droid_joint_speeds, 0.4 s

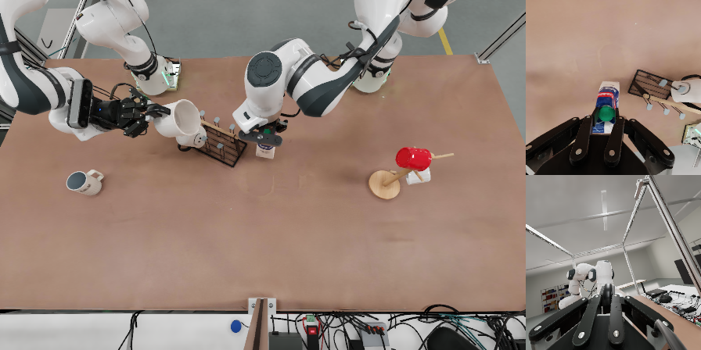R joints 40 -3 -40 -141 106 83 -125, 477 -247 463, 13 95 30, 97 -6 -23, 16. L joints -27 28 -27 -88 4 105 -42, 407 29 250, -20 0 -98, -18 -98 4, 37. Camera 823 31 938, -34 -2 -94, 0 100 -2

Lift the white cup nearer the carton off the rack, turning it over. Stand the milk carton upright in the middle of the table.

[-0.01, 0.00, 0.01, 0.00, 0.00, -0.01, 0.00, 1.00, 0.00, 0.02, 0.01, -0.05, 0.00, 0.08, 0.00, 0.99]
